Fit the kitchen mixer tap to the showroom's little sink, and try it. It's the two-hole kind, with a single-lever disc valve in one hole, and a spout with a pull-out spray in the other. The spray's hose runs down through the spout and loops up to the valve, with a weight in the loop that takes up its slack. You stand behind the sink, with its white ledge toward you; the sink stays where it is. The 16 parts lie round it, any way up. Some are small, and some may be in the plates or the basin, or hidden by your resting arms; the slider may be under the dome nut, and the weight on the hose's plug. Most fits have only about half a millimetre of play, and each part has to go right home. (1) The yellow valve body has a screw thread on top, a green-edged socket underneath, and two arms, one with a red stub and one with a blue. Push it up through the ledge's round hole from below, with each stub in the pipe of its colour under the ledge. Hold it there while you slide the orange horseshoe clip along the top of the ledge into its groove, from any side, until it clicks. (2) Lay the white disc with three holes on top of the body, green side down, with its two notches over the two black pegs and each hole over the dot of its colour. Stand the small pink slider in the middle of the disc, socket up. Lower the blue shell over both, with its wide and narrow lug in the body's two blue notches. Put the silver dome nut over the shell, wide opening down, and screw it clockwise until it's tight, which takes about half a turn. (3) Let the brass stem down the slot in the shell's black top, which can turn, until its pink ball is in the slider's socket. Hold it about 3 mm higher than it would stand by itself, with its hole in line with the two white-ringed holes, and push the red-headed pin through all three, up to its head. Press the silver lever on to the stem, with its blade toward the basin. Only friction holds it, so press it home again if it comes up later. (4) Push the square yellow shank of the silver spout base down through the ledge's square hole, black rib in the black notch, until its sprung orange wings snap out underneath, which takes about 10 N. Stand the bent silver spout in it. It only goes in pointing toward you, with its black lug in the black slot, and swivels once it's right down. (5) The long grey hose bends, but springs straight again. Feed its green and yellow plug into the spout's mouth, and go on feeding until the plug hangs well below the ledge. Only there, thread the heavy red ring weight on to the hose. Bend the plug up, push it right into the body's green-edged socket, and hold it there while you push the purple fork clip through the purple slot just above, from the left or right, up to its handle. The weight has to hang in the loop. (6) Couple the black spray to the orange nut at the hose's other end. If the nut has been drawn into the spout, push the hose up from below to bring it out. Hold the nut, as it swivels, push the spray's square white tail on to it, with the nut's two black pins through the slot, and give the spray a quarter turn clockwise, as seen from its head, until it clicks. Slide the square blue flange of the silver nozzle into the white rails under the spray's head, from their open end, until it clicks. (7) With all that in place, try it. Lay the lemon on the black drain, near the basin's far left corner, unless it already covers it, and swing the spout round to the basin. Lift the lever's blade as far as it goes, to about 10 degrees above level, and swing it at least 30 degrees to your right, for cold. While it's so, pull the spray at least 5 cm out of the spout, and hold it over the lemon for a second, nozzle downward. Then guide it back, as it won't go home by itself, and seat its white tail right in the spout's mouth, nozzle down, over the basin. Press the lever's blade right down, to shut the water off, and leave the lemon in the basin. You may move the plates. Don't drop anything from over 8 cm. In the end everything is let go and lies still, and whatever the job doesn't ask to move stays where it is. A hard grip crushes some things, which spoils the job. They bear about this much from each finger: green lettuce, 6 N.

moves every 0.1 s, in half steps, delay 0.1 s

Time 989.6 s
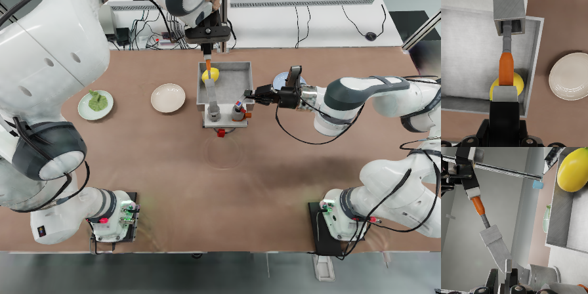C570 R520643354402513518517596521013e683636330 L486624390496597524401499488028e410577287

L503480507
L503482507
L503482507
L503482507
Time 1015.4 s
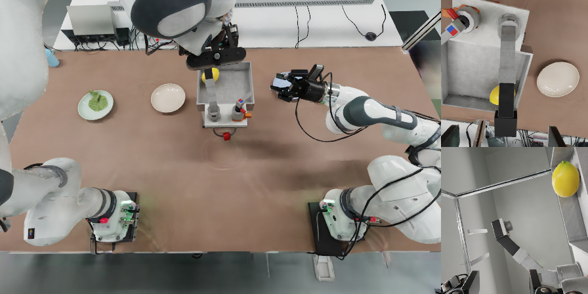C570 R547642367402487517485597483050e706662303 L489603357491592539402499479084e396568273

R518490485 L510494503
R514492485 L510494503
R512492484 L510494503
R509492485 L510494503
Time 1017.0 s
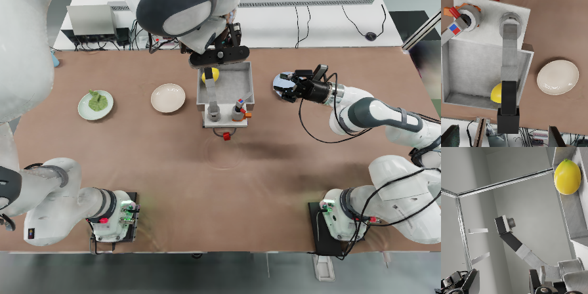C570 R550640365402487517484597484050e708662300 L490601357490591540402498480084e398569273

hold
hold
hold
hold
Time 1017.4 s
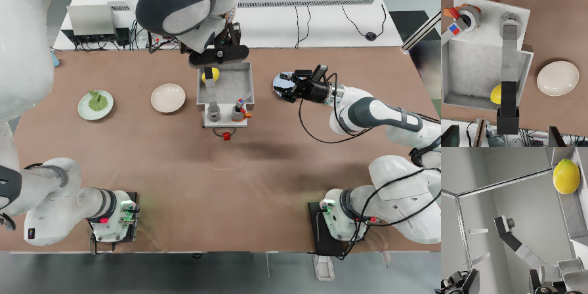C570 R550641365402487517484597483050e708662300 L490602357490592539402498480084e398569273

hold
hold
hold
hold
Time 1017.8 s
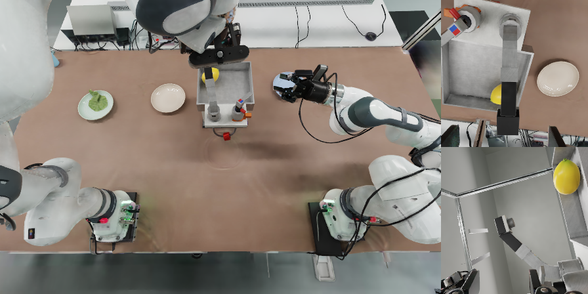C570 R550640366402487517484597483050e708662300 L490602357490592539402498480084e398569273

hold
hold
hold
hold
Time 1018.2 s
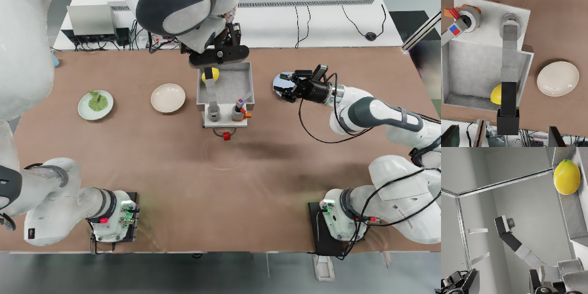C570 R550641365402487517484597484050e708662300 L490602357490592539402498480084e398569273

hold
hold
hold
hold
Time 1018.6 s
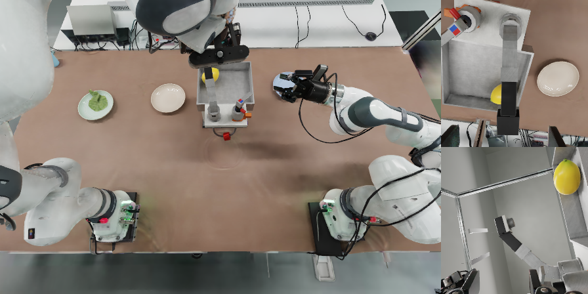C570 R550641365402487517484597484050e708662300 L490602357490592539402498480084e398569273

done
